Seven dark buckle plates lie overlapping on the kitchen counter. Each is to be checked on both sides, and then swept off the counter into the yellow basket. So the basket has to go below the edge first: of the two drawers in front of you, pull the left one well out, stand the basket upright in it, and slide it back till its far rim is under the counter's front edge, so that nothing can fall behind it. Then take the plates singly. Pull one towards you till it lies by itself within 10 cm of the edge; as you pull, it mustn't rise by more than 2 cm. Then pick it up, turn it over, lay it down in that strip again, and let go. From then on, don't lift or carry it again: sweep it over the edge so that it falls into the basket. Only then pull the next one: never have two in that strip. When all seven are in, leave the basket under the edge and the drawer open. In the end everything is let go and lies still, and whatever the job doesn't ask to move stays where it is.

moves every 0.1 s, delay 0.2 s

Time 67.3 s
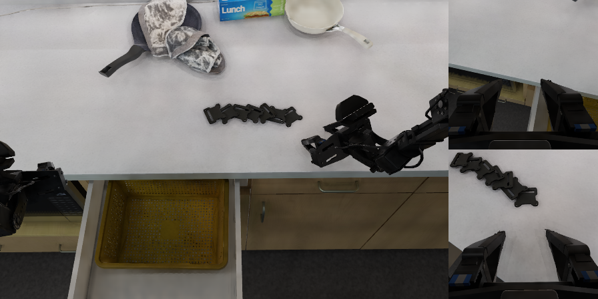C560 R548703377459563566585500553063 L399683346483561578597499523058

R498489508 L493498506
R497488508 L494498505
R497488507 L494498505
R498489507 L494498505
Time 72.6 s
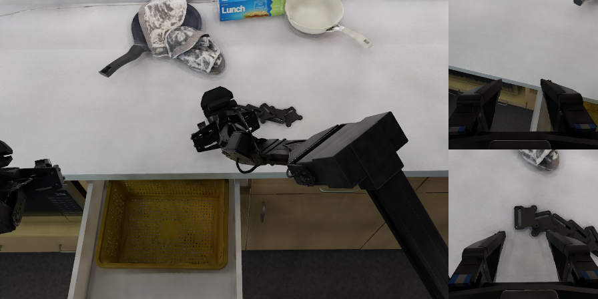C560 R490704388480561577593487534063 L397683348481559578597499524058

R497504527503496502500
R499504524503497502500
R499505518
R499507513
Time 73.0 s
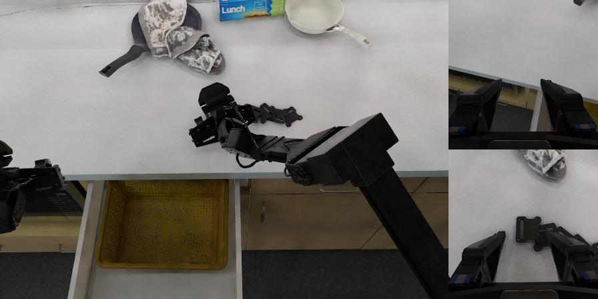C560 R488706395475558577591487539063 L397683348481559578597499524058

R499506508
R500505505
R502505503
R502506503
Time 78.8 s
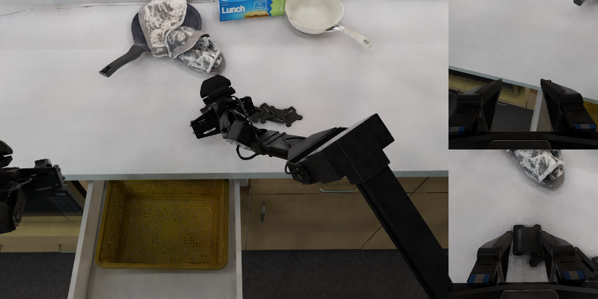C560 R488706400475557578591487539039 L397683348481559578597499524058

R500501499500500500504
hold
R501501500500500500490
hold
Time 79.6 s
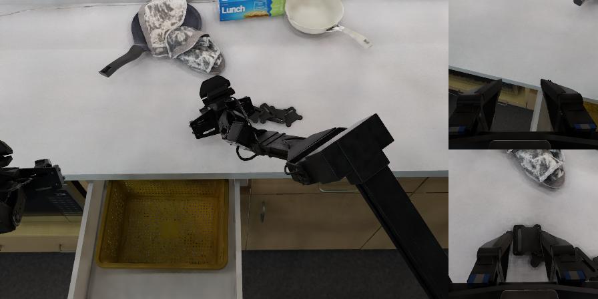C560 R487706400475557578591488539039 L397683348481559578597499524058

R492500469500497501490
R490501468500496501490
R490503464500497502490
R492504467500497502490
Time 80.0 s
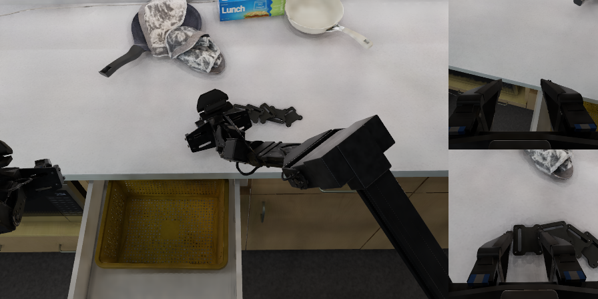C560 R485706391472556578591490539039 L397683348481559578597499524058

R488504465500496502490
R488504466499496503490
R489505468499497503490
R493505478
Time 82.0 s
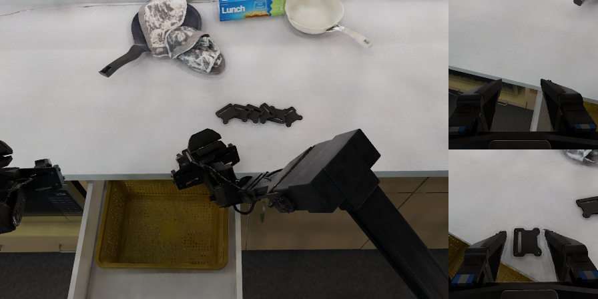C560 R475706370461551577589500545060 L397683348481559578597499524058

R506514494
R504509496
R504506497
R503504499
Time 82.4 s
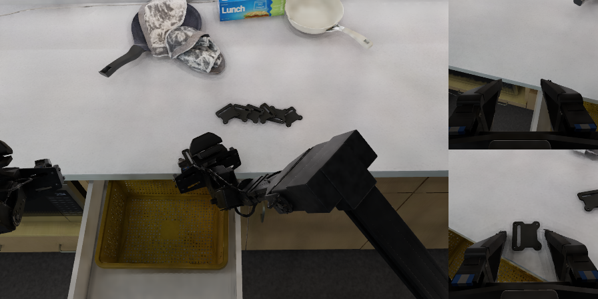C560 R476709368461552576589500546060 L397683348481559578597499524058

R503504498
R502503499
R502503499
R502503499
R502503498
R501503499
R501502499
hold
R501502499
R501502499
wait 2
R499498501
R497496502
R497499502
R498502503
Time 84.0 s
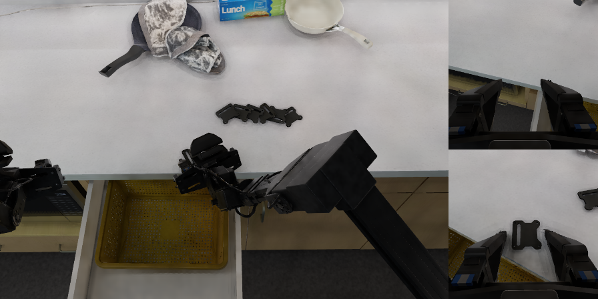C560 R476710368461552576589500546060 L397683348481559578597499524058

R498505502
R499508501
R499507500
R499505500
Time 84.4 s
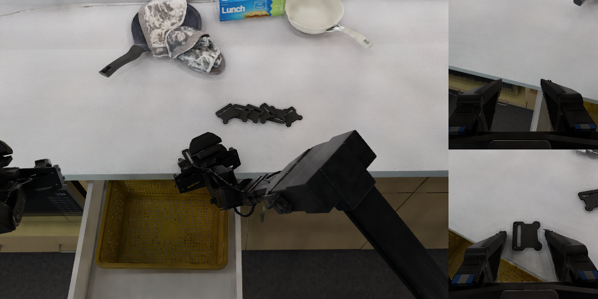C560 R475710369461552576589500546060 L397683348481559578597499524058

R500506499
R499505499
R500505499
R501506498
R501506498
R501506499
R501506499
R501506499
R500506498
R500506498
R501506499
R501506499499500499472
R501506499499500499472
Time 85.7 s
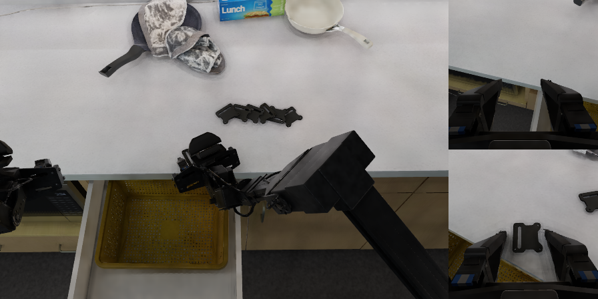C560 R475710369461552576589500546060 L397683348481559578597499524058

R501505498499500499481
R501505498499500499493
R501505498499500499493
R502505498499500499493
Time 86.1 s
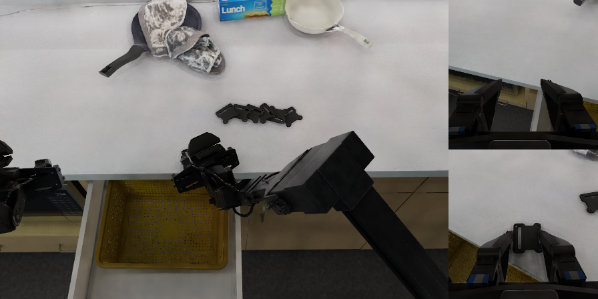C560 R475710369461551576589499546039 L397683348481559578597499524058

R502499498
R502492498
R501478498499500499489
R499464498
R497458500
R492453504503500503490
R489458507505500504490
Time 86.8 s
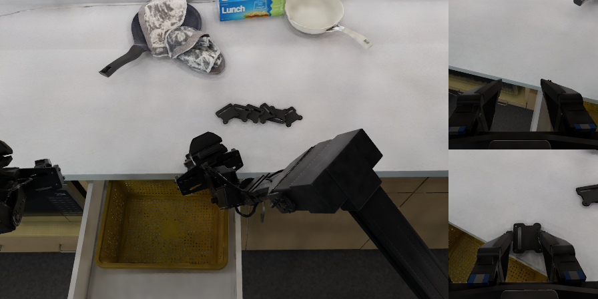C560 R478709366464557574589498546039 L397683348481559578597499524058

R488466507505500504490
R489473507505500504490
R489473508505500504490
R489472508505500504490
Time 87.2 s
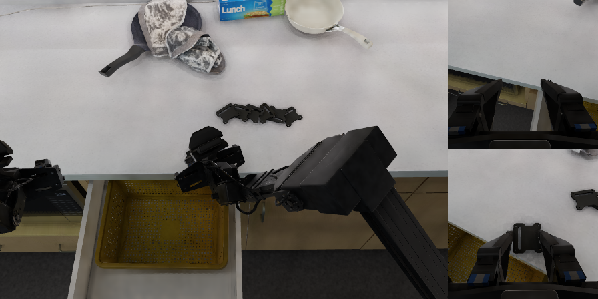C560 R478704365464558573589498545039 L397683348481559578597499524058

R489473508505500504490
R490478506504499503490
R494487504502499502490
R497493503
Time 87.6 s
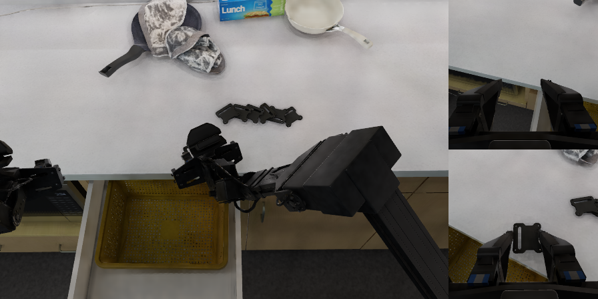C560 R476700366463555575589499545039 L397683348481559578597499524058

R499496502
R499498502
R500499502
hold
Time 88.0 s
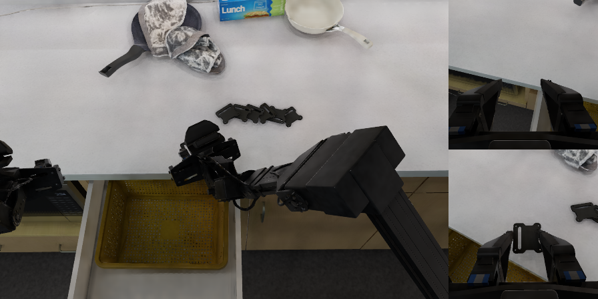C560 R475698367462554575589499546039 L397683348481559578597499524058

hold
hold
R500500501491513518490
R500500500482526536490
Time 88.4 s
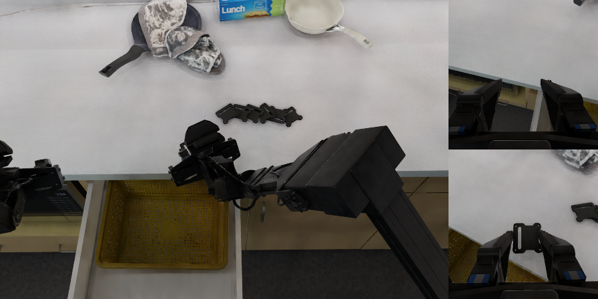C560 R475698367462554575589499546039 L397683348481559578597499524058

R501500501477533546490
R501500501476533547490
R503501501476533547490
R504502501476533546490
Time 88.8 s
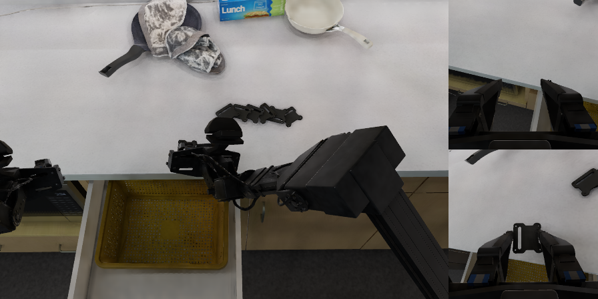C560 R474697367461554575588547511039 L397683348481559578597499524058

R505504500475533546490
R506506498475533546490
R507508498475533545490
R506509497475533545490
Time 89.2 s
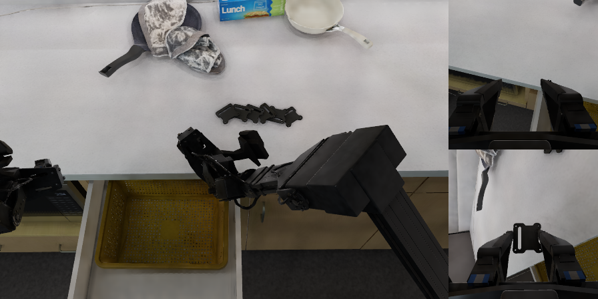C560 R473695368460553575536584460039 L397683348481559578597499524058

R507511496474533545490
R506512495474532545490
R506513494474532545490
R505514493474532544490
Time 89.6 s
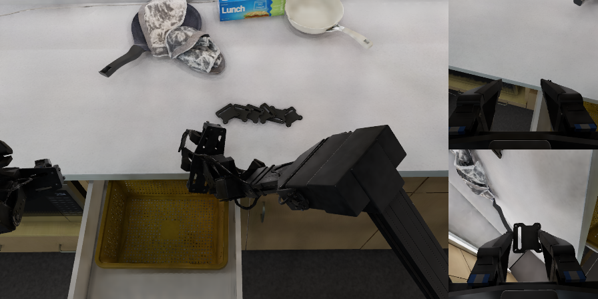C560 R474694369460552575471571436039 L397683348481559578597499524058

R504522491484521532490
R503529491494511520490
R503535491500506514490
R503536492502506513490
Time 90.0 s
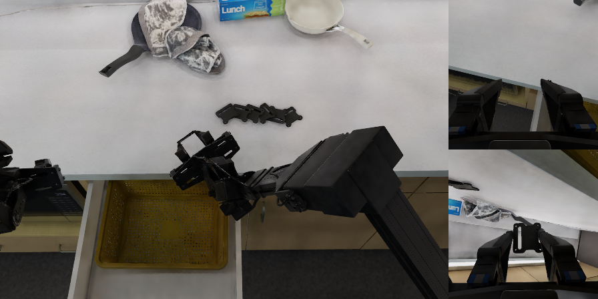C560 R475695369459550576418516445039 L397683348481559578597499524058

R502534492502504511490
R501532492501503508490
R501528493500501503490
R502524494
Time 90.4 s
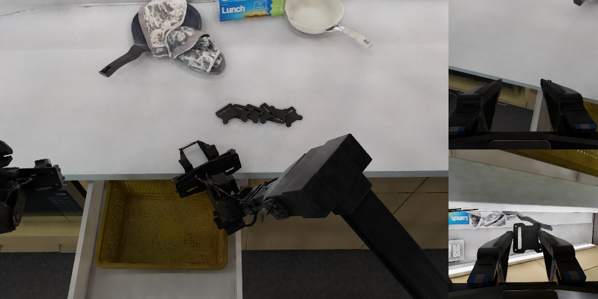C560 R475703369457540581412502452039 L397683348481559578597499524058

R502519493499499499523
R503516494499499498523
R503514494499499498516
R504514494
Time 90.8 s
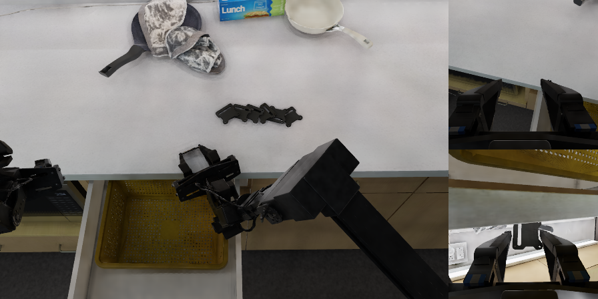C560 R475707369456538582412499453051 L397683348481559578597499524058

R504514494
R504514494
R503510495
R505499492
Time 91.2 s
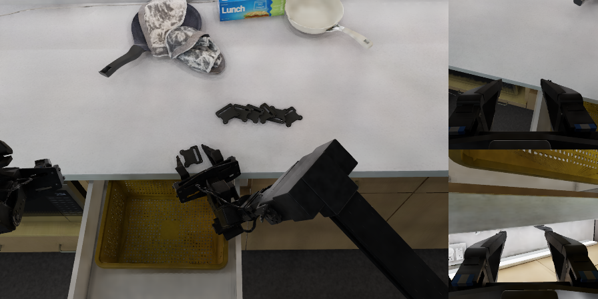C560 R475708368456539581412499453059 L397683348481559578597499524058

R507490487
R505483487499498494500
R501475492499496490500
R499473496498494487500
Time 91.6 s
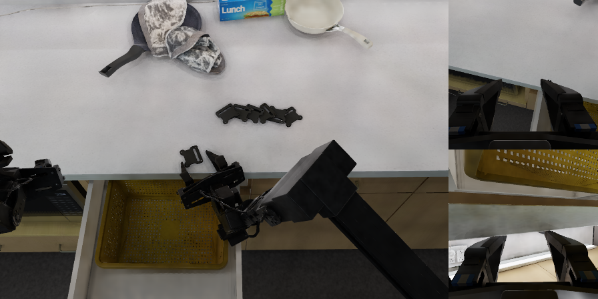C560 R478710365457541581412501452059 L397683348481559578597499524058

R501476497497494485500
R501478499497494487500
R502481499498495489500
R502486500508485475500
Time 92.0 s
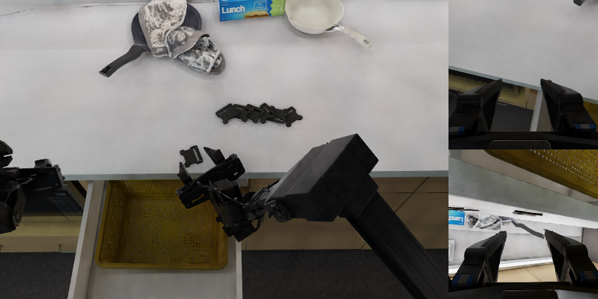C560 R477703363459549576417514446059 L397683348481559578597499524058

R503490501518475461500
R502493502523469454500
R503493503524467453500
R503494503525467452500
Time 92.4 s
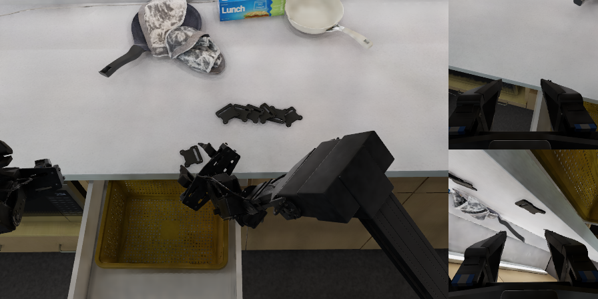C560 R477700362460554574443549434059 L397683348481559578597499524058

R503493504525467452500
R503493503525467452500
R502492503525466452500
R502491504525466452500
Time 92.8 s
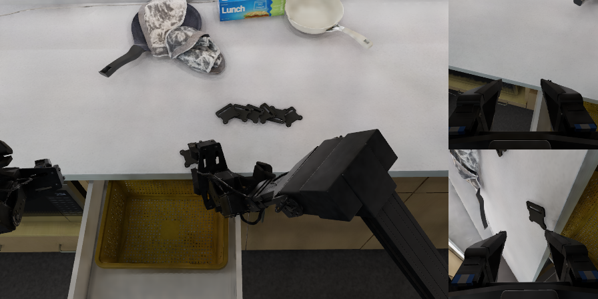C560 R477701362461555574515583446059 L397683348481559578597499524058

R501491504525466453500
R500490504525466453500
R500490505526467453500
R499489505526466453500
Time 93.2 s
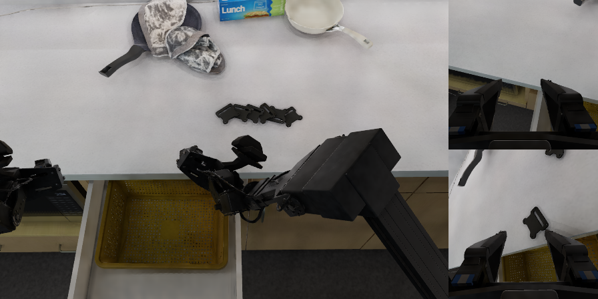C560 R477701361462555574578563493060 L397683348481559578597499524058

R498489505526466454500
R497488505517479472500
R496488504507492490500
R495488504
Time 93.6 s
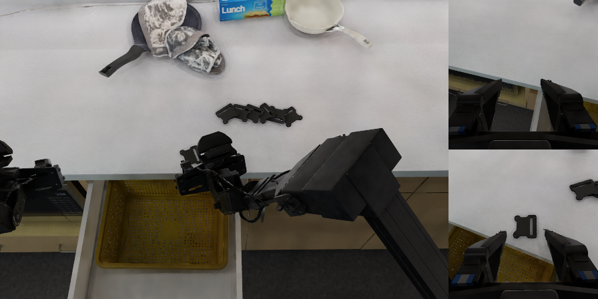C560 R479702362463555575591505542060 L397683348481559578597499524058

R495488504
R495488504
R495487504
R496490503
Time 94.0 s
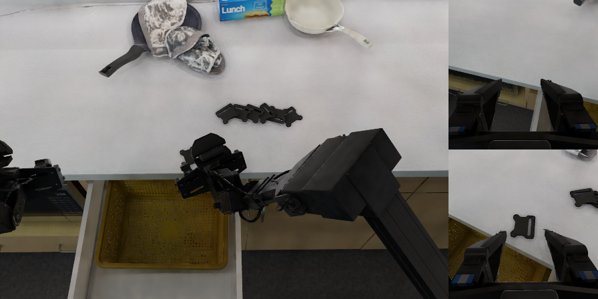C560 R479702362463555575589498545060 L397683348481559578597499524058

R497494502
R499497501
hold
hold
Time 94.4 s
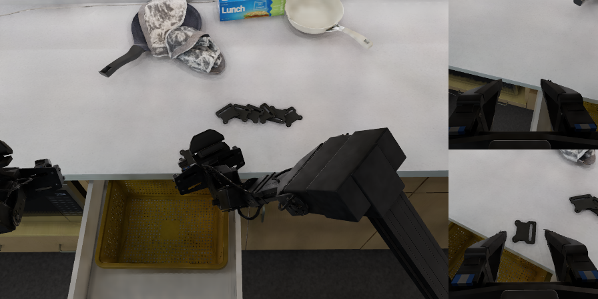C560 R478699363462554576589499545060 L397683348481559578597499524058

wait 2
R499503507499503499492
R498507513497506499492
R496514524493511498474
R497524530489515497478
R500523523491513498487
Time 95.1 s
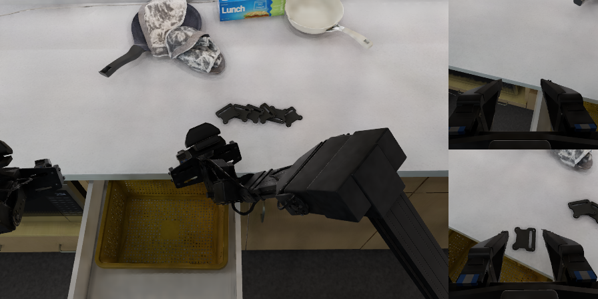C560 R476697367466554577591499542049 L397683348481559578597499524058

R501525523490514499480
R501527528489516498481
R502529523491513499487
R504528513493510502500
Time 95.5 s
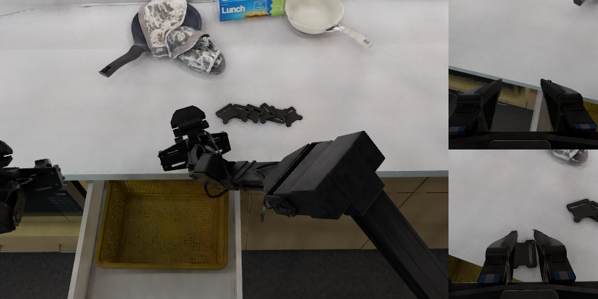C560 R473701375478562576595497530020 L397683348481559578597499524058

R507525506496506501500
R507522502498503500500
R506517498
R506515495
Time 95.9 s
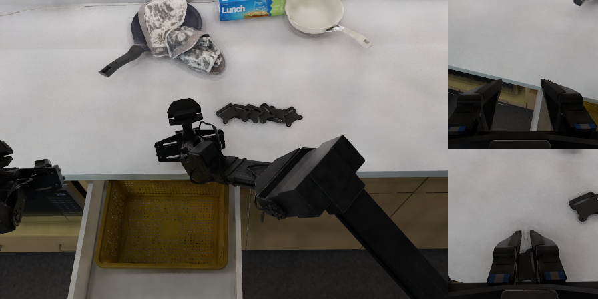C560 R472707380485566573598500520012 L397683348481559578597499524058

R504512486
R504513475
R500510467
R495506463
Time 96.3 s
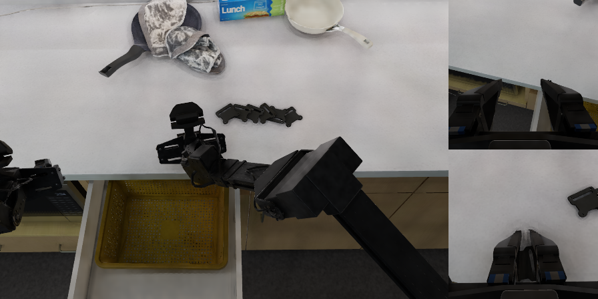C560 R473709378486566574598500518012 L397683348481559578597499524058

R495506462
R495506462
R496506462
R497506463
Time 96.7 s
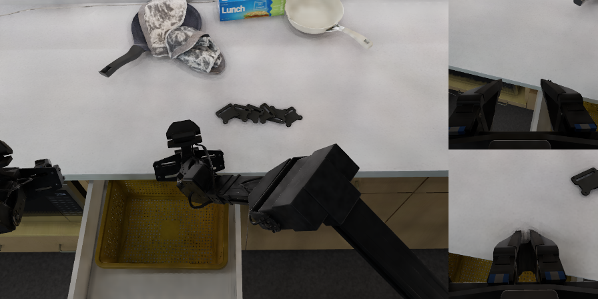C560 R472710368486566574598500518012 L397683348481559578597499524058

R498501467
R499497470
R501489481
R502482492
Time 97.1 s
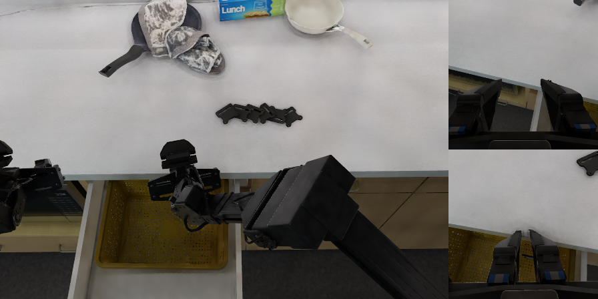C560 R470710357486567573598500519012 L397683348481559578597499524058

R513486510501497499507
R524494523502493498507
R525501523501494498505
R529501528501493497511
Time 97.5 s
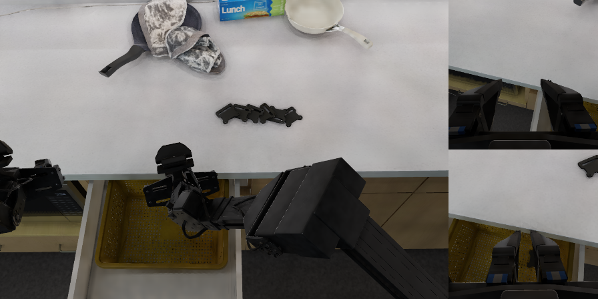C560 R470705354483566573597499523016 L397683348481559578597499524058

R528500528502491498510
R526501526502491498506
R529502528502491497511
R530502529502490497510
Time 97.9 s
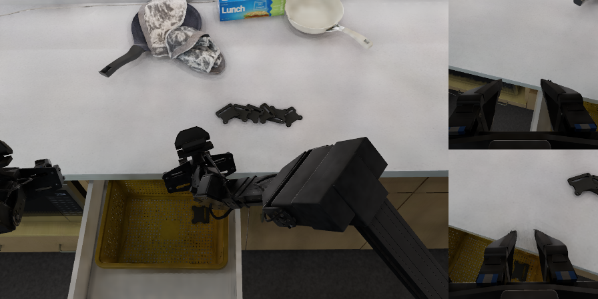C560 R478704363477565573595497532027 L397683348481559578597499524058

R527501526502491497506
R529501527502491497511
R530502528502490497510
R528503525501490497506
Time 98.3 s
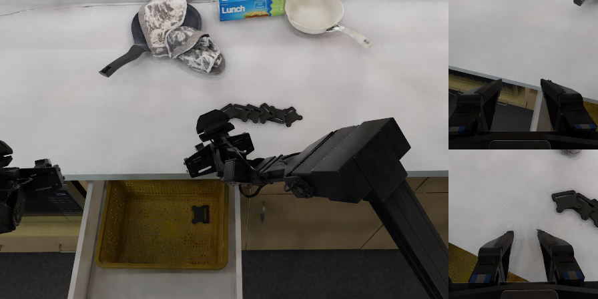C560 R486704373471563572591494542039 L397683348481559578597499524058

R528502525501492497511
R522502522501493498510
R519503519501493498506
R516505516501494498500
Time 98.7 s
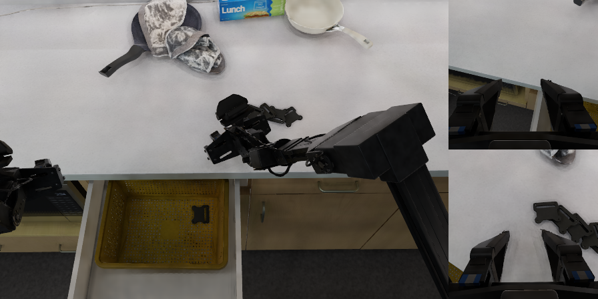C560 R494703382465562570585491551052 L397683348481559578597499524058

R515507512501496498500
R513509508
R512512505499499499505
R511512504498498499505
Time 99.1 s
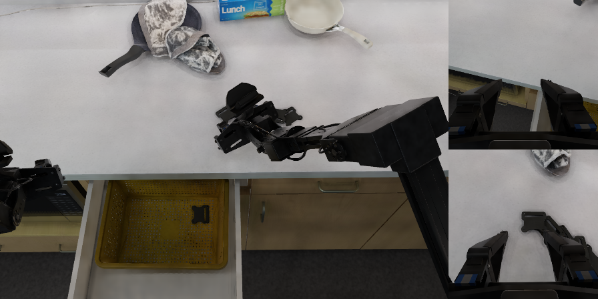C560 R498701388460560569581488557055 L397683348481559578597499524058

R512513505
R513512506499499499500
R513512506
R511512504499499499500
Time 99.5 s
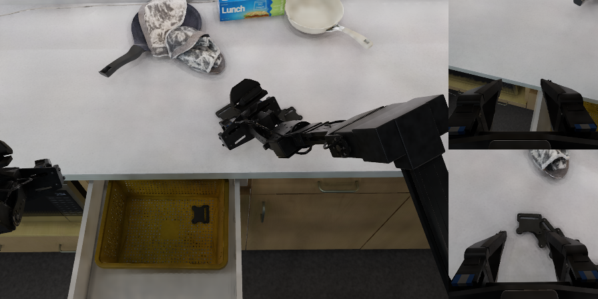C560 R499701390458560568579487559059 L397683348481559578597499524058

R509511501
R507511500
R506511499
R506511499
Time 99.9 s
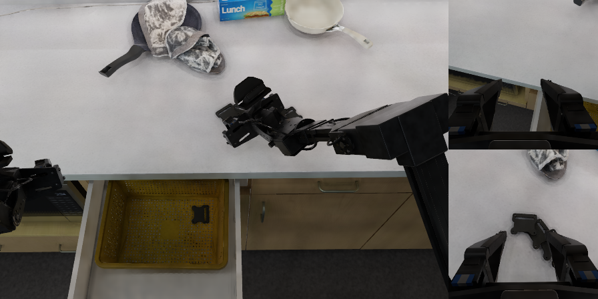C560 R501701392457560568578486561060 L397683348481559578597499524058

R506511499498502500500
R505508499
R503505499
R501502500
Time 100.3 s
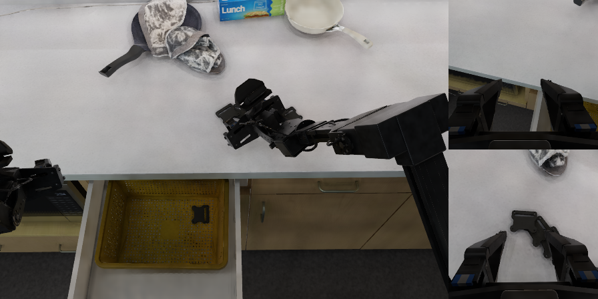C560 R502703391458561567578487561060 L397683348481559578597499524058

hold
hold
hold
hold
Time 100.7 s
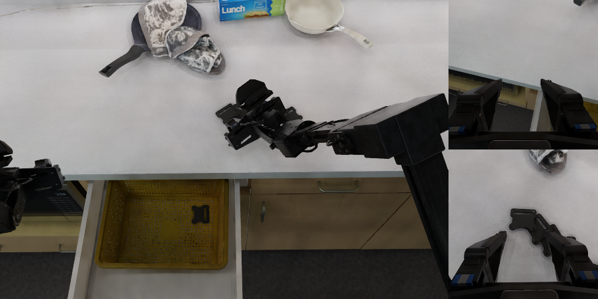C560 R502704391459561567579487560060 L397683348481559578597499524058

R489502510500501500505
R480504519500502500505
R481503516
R483506509
R485508506
R489511504
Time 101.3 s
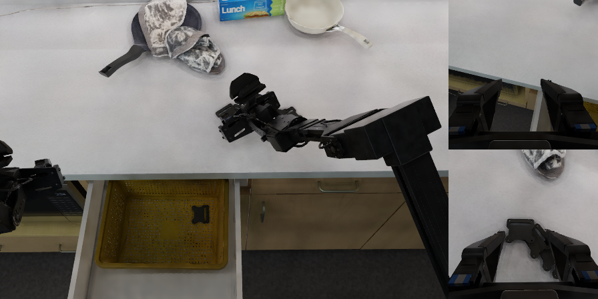C560 R500705397461561569581487558064 L397683348481559578597499524058

R492512501
R494511498
R495508497
R496508496
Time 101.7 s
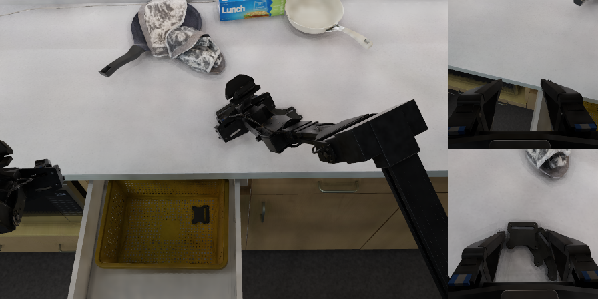C560 R497709399461561569581487557064 L397683348481559578597499524058

R497509495
R497507494
R498507493
R498507493498499498468
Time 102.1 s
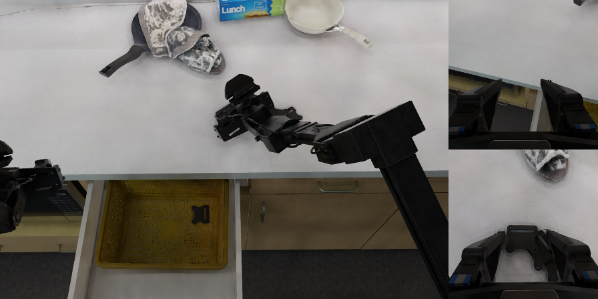C560 R497709400460560570581488557064 L397683348481559578597499524058

R498507493498499498468
R498506494498499499479
R499506495499499499487
R500506495499499499487
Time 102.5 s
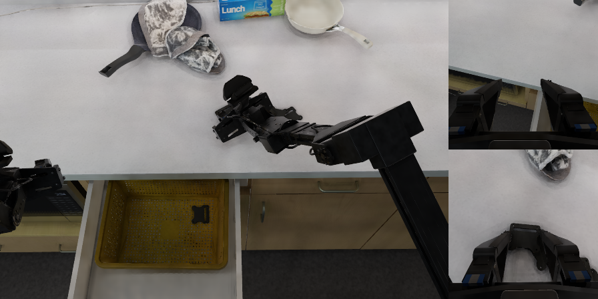C560 R496709399460560569581487558045 L397683348481559578597499524058

R501506495499500499487
R500497497
R498487499
R498489497
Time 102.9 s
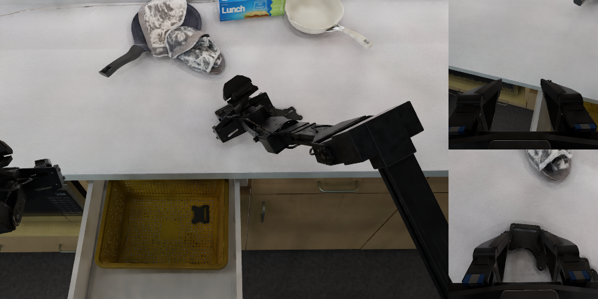C560 R496709399460560569581487558045 L397683348481559578597499524058

R499489498
R498489500501499500489
R497489501501499501493
R497490501501500501493
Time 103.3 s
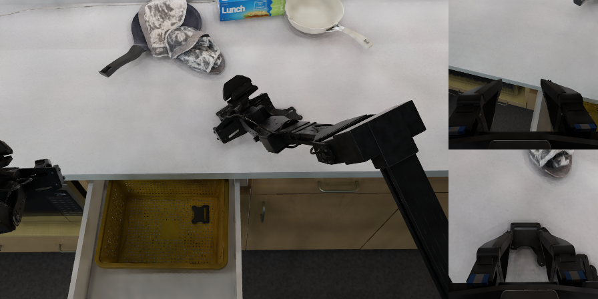C560 R496709398461562568580487558039 L397683348481559578597499524058

R498490502501500501493
R497489502
R497489503
R497490503
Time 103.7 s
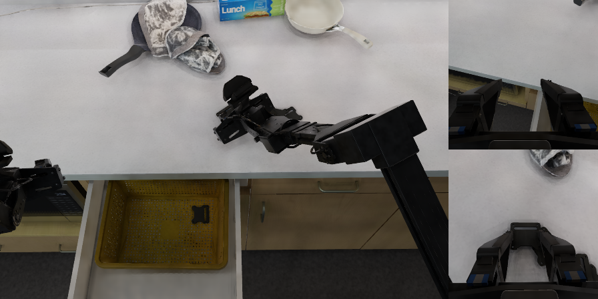C560 R497709398461562568580487558039 L397683348481559578597499524058

R497491503
R497494502
R498497501
R498498501
